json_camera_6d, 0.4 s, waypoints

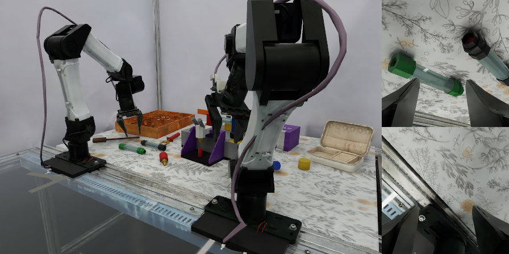R 91 25 690, -23 79 57, 95 7 29, 57. L -234 21 1044, 15 95 28, 96 -21 20, 49. Camera 350, -1 -97 -26
{"right": {"position": [0.091, 0.025, 0.690], "rotation": [-0.185, -0.610, 0.771, 0.955, 0.074, 0.288], "gripper": 0.057}, "left": {"position": [-0.234, 0.021, 1.044], "rotation": [-0.246, -0.239, 0.939, 0.958, -0.210, 0.198], "gripper": 0.049}}

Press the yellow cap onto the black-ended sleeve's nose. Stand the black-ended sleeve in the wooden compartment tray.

{"right": {"position": [0.151, 0.030, 0.673], "rotation": [-0.114, -0.537, 0.836, 0.978, 0.085, 0.188], "gripper": 0.057}, "left": {"position": [-0.209, 0.015, 1.049], "rotation": [-0.450, -0.209, 0.868, 0.885, -0.238, 0.401], "gripper": 0.047}}
